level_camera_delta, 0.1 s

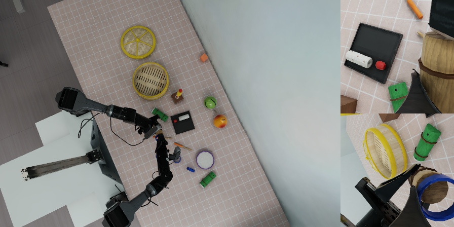R -52 1062 -5, -14 55 82, -17 80 -57, 48. L -74 1092 52, 53 82 -22, -74 32 -60, 38. Camera 1199, 0 99 12, 100 0 0

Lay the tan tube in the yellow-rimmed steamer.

R500500508501501499494 L500501500500500500495
